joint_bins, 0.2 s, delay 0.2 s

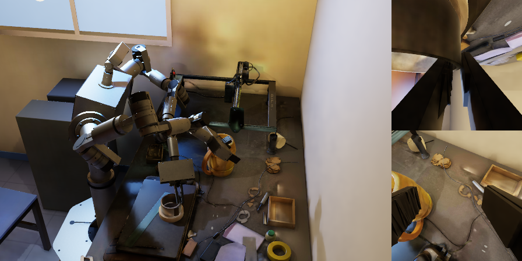R joints 60 51 -42 -94 90 32 58, 522 -161 236, 57 40 -72, 51 -86 -8, 72. L joints -27 113 19 -48 -73 22 133, 326 -338 120, 22 -76 -61, 96 28 0, 9. Camera 510 -1498 1265, -9 82 -56, 99 10 0

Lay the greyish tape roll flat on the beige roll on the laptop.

128 128 128 128 128 128 128 255 129 129 129 129 129 127 128 24
